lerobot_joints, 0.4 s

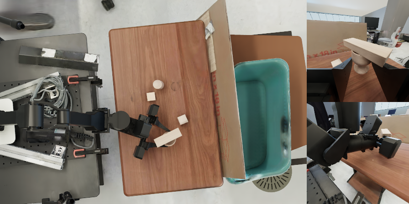R joints -4 138 72 56 17 2, 594 -95 68, 91 -37 -17, -37 -93 2, 43. Camera 558 -137 1533, 0 11 -99, 100 -6 -1
{"j1.pos": -4.2, "j2.pos": 138.5, "j3.pos": 72.0, "j4.pos": 56.0, "j5.pos": 17.3, "j6.pos": 2.1, "grip.pos": 49}

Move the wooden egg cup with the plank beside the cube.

{"j1.pos": -5.5, "j2.pos": 142.6, "j3.pos": 76.7, "j4.pos": 55.1, "j5.pos": 20.0, "j6.pos": 2.6, "grip.pos": 44}
